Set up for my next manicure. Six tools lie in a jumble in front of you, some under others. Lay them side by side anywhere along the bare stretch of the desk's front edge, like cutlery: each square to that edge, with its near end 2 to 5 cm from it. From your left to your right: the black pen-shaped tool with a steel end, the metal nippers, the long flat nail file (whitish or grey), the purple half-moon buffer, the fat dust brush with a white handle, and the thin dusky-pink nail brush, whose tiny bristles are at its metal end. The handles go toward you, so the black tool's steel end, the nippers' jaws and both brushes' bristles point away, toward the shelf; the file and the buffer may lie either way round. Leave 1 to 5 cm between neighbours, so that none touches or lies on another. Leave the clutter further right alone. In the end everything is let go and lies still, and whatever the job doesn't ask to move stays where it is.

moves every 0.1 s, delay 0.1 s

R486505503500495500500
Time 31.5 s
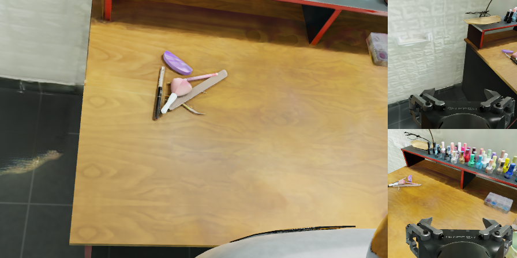C560 R683647348453559566581501558102e679618221 L397644314531558576593498464102e433617191

R473509506501491499500
R465511507501488499500
R465511507500487500500e511483512
R465511507500486500500e513479516
R467515506499487499500
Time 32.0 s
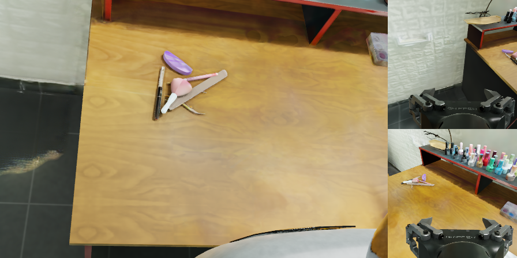C560 R669651351442558557570499572102e682615225 L397644314531558576593498464102e433617191

R467514506499487500500
R466512507499487500500
R466511507499487500500
R466511507500487500500
R467512507500487500500e510482529
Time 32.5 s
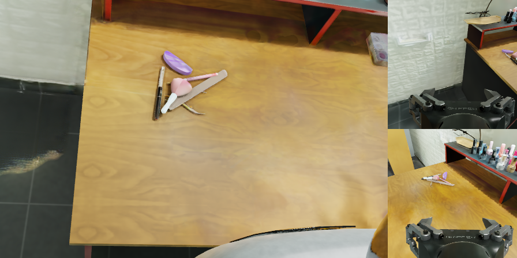C560 R652657354430559542551500586102e687609236 L397644314531558576593498464102e433617191

R468512507500487500500e510480532
R468515505498487498500
R468514505498487497500
R467513506498487495500
R467513506498487494500
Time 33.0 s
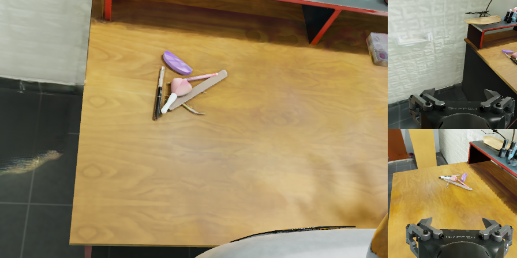C560 R635663357424561524530499595102e691601253 L397644314531558576593498464102e433617191

R466513506498486493500
R467513506498486492500
R467513506499487492500
R467513505499487492500
R467513504499487493500
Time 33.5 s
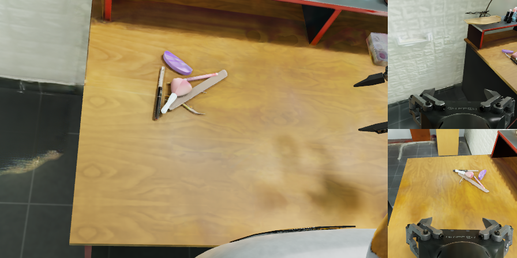C560 R618669361430571505507499600102e691594274 L397644314531558576593498464102e433617191

R467513506500487493500
R468514506501486492460
R468513506501486492460
R468513506501487492460
R468513506501487492460
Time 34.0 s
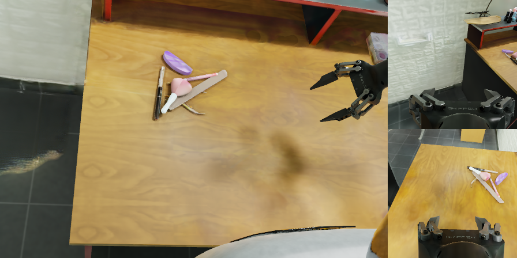C560 R600676364442581489480499598062e682587298 L397644314531558576593498464102e433617191

R467513506502487493461
R468512508502487493473
R468512507502487493488
R467512507503487493500
R467512507503487493500
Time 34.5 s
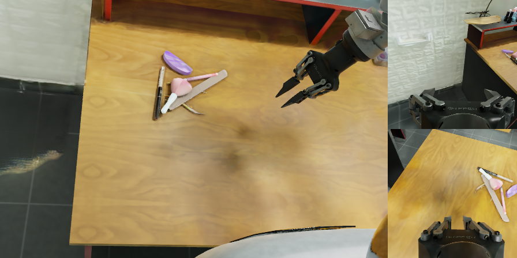C560 R585682367455587481460500592024e670583317 L397644314531558576593498464102e433617191

R467512508504487493500
R468512508504487494500
R467512507504487494500
R467512507504487494500
R466512507504487494500
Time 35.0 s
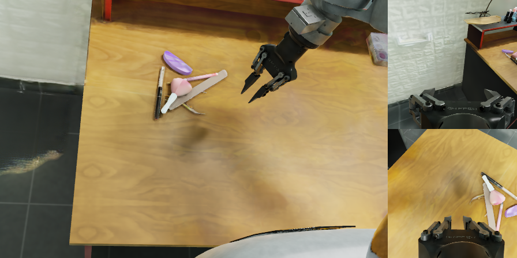C560 R567688371472594479438499578023e649582334 L397644314531558576593498464102e433617191

R468512507505487494500
R467512507505487495500
R467512507505487495500
R467512508506487495500
R470511506505488496500
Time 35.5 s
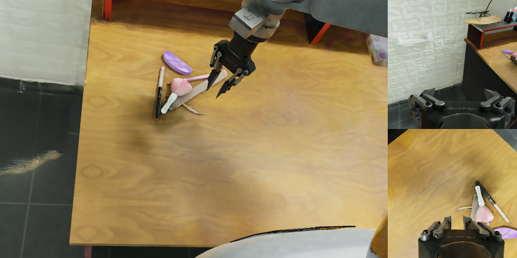C560 R552694375485597482423499563023e630583343 L397644314531558576593498464102e433617191

R475509505504490497500
R481508505504492497500
R489505503502495498500
R490505502502496499500e492509502
R491505503502496499500e493510502
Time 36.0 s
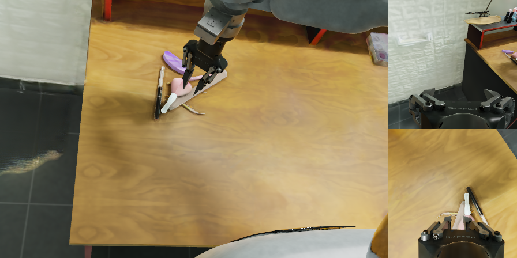C560 R542698377492599487414499551023e616584346 L397644314531558576593498464102e433617191

R488504499501497500500
R491503501502497499500
R493502502502497499500
R493502501
R495503502501498499500
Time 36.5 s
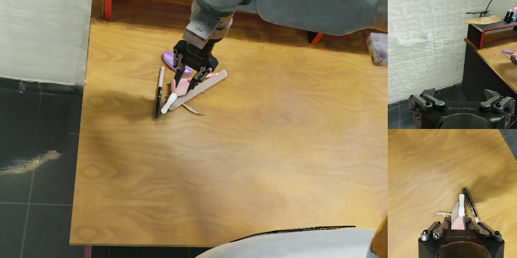C560 R538699378494599490411499547023e613586347 L397644314531558576593498464102e433617191

R495504501501497499500
R494503501e496507501
R497502501e499507501
R498501499
hold
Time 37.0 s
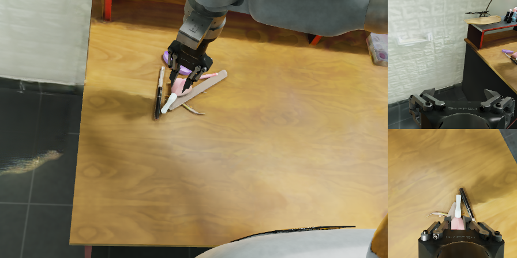C560 R536700379495599491410499544023e610588347 L397644314531558576593498464102e433617191

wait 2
R499503500
R499505499
R498506499
R498506500
R498506500
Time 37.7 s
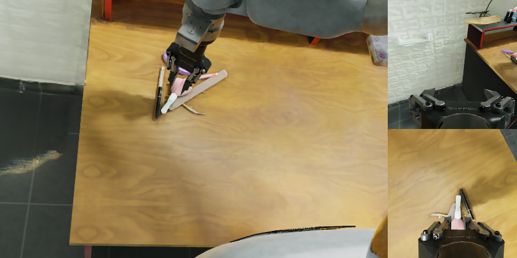C560 R535702378495599490410500544023e610589347 L397644314531558576593498464102e433617191

R498506500501501500500
R498506500
R499506498
R499507499
R499507499
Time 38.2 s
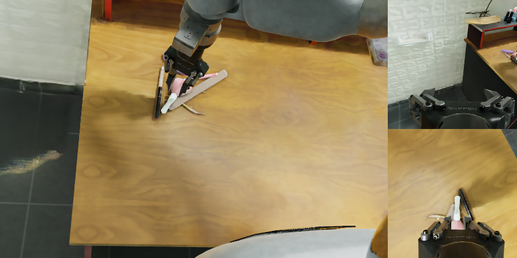C560 R535705378495599491411499545023e609591347 L397644314531558576593498464102e433617191

R499507499
R499506500
R500507500
R500506500
R500505500
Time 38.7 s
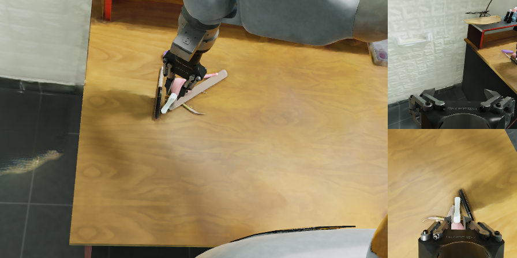C560 R535707378495599491411499545023e608592348 L397644314531558576593498464102e433617191

R499504500
R499504500
R499503500
R500503501
R500504501e501506500
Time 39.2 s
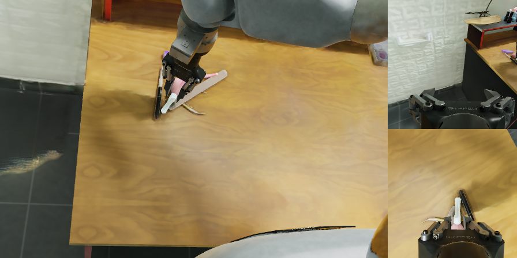C560 R535709378495599491411499545023e608594348 L397644314531558576593498464102e433617191

R499504500
R499503499
hold
hold
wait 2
R500500500500500500476
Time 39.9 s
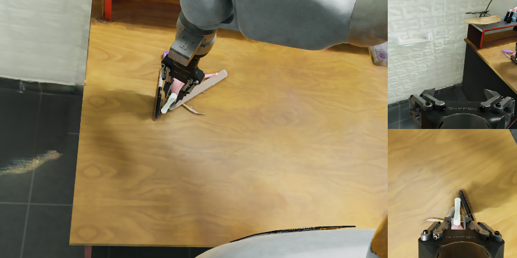C560 R534710377495599491411499545023e608595348 L397644314531558576593498464102e433617191

R500500500500500500476
R500492500500500500486
R500485500500500500493
R500472501500500500493
R500464501500500500493
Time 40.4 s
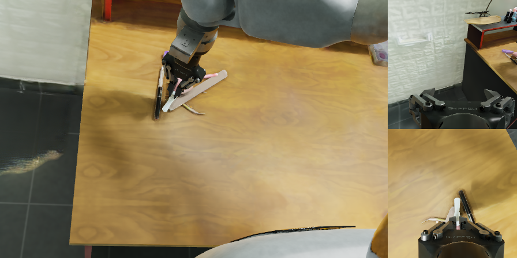C560 R535707377495599491410500545007e609593348 L397644314531558576593498464102e433617191

R499476502
R499491501
hold
hold
hold
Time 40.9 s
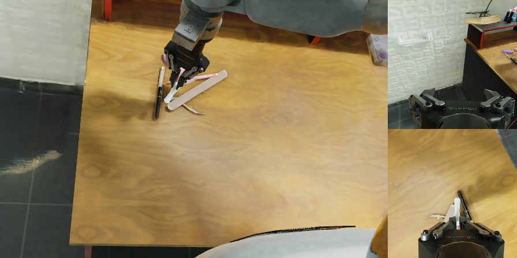C560 R534699377495599491410499544007e611589347 L397644314531558576593498464102e433617191

hold
R509500489500499500494
R517500478501496500494
R520500473501495500494
R519499471501495499494
R520499472501494499494
R519499471500494500494
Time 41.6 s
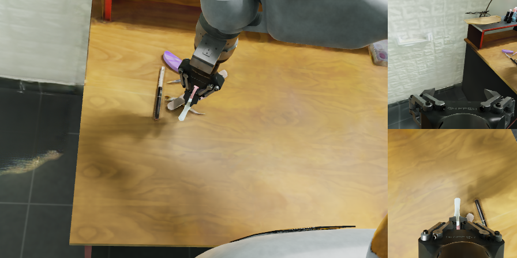C560 R543699366496600492408500539006e620585346 L397644314531558576593498464102e433617191

R520500472501495500494
R520500472501495500494
R519500471500494500494e523498493
R519499472501494500494e523499493
R519499470501495500494
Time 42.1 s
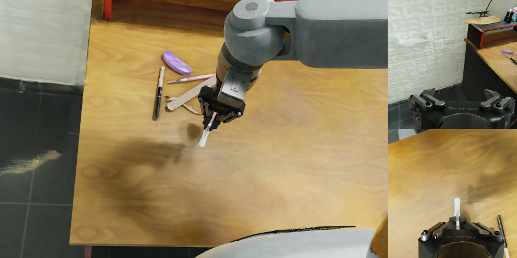C560 R553699353498600493405500530006e631582342 L397644314531558576593498464102e433617191

R519499470501495500494
R519500472501495500494
R519500472500495500494
R519500471500495500494
R519499472501495500494
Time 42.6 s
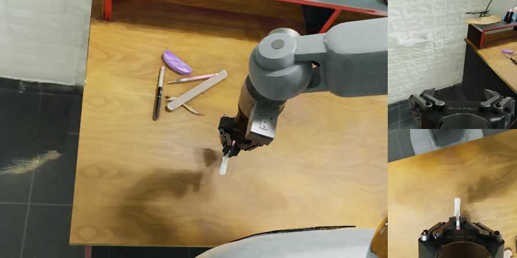C560 R563699339498600495402500522006e641580338 L397644314531558576593498464102e433617191

R520499471501494500494
R520500471501494500494
R519503471501495500494
R518505472500495500494
R511504482500497500494
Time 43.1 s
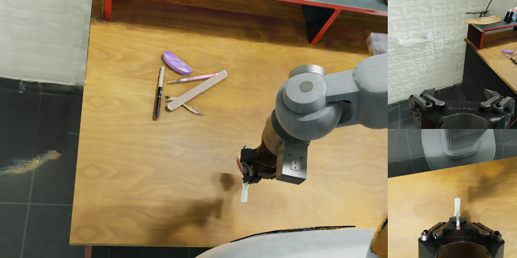C560 R574700325499600497401500513006e649579334 L397644314531558576593498464102e433617191

R508508487500498500494
R508512488501497501494
R510513484500497500494
R506507489
R502508495
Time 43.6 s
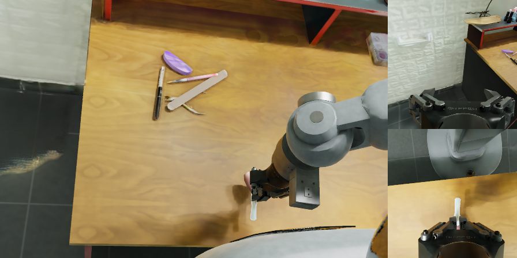C560 R578704318500600498400500508006e652581332 L397644314531558576593498464102e433617191

R500511498
R501511497
R500509498
R500508499
R500507499
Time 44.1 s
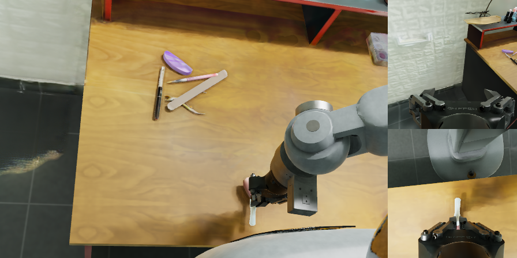C560 R579709317500600498400500508006e651583333 L397644314531558576593498464102e433617191

R500507499
R500507499
R500506499
R499503499
hold
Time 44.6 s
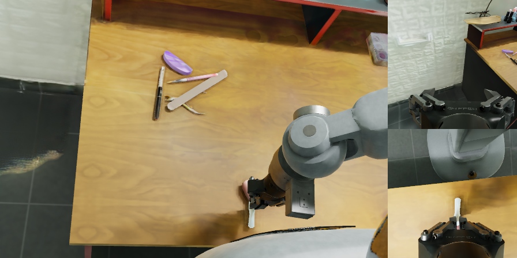C560 R579711317500600498400500508006e651585334 L397644314531558576593498464102e433617191

hold
hold
R499501500500499500514
R499501500500500500514
R500500500500500500511
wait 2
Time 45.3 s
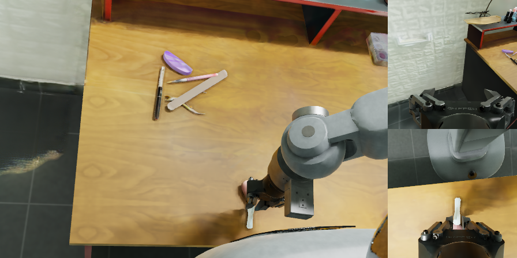C560 R579712317500600498400500508018e651584334 L397644314531558576593498464102e433617191

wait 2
R499486502
R498472504
R493471516502495501519
R489478525503490501519
R487488532503490500513
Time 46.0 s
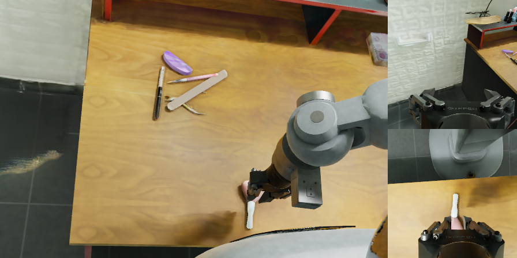C560 R577702321499600498400499500033e651579333 L397644314531558576593498464102e433617191

R485494535503490500500
R485498536503490500500
R485499537504490500500
R485499537504490500500
R484499536503490501500
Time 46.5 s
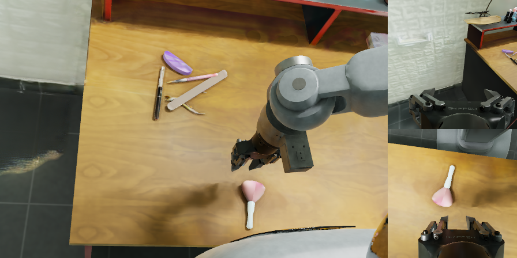C560 R570701338499600502402500481036e644576336 L397644314531558576593498464102e433617191

R484499536503490501500
R485500535503490501500
R485500534503490501500
R485500534503491501500
R484500534503491501500
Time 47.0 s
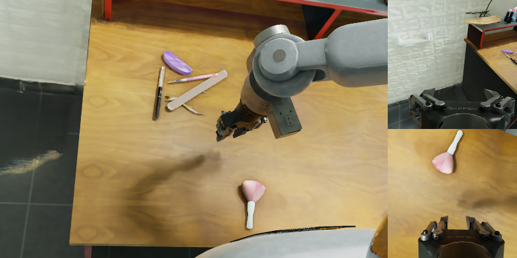C560 R563700353496600506407499464036e638575339 L397644314531558576593498464102e433617191

R485500534503490501500
R485500534502490501500
R485500534502490501500
R485500535503490501500
R485501534502491501500
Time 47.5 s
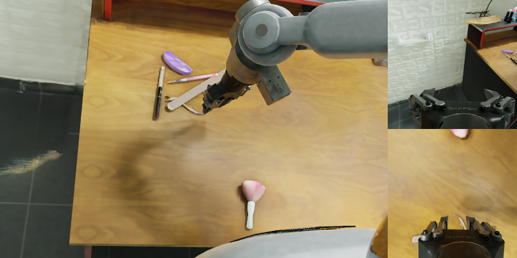C560 R555700370493599510416499446036e631577341 L397644314531558576593498464102e433617191

R485501533502491502500
R485500534502490502500e478494505
R485500533502490501500e473490505
R488498537504490500500
R488499534503492501500
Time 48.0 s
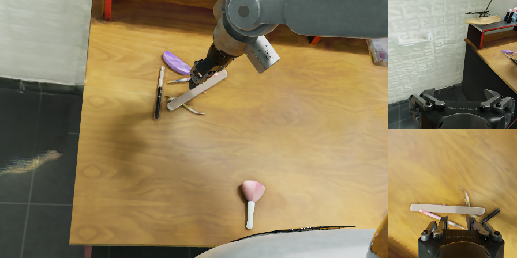C560 R547700387488599511428499430036e622577344 L397644314531558576593498464102e433617191

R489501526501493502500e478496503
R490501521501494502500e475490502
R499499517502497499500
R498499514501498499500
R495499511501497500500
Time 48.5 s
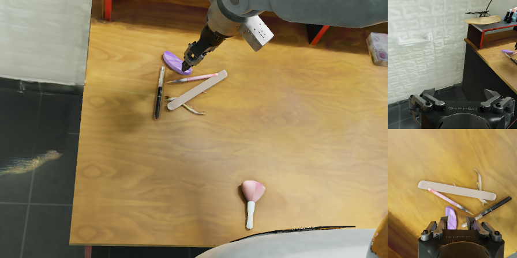C560 R543701397485598511436499423036e614575345 L397644314531558576593498464102e433617191

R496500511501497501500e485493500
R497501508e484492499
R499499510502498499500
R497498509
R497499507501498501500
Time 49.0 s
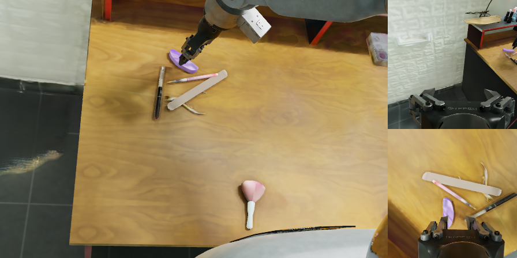C560 R541700402484598512440499420036e608574345 L397644314531558576593498464102e433617191

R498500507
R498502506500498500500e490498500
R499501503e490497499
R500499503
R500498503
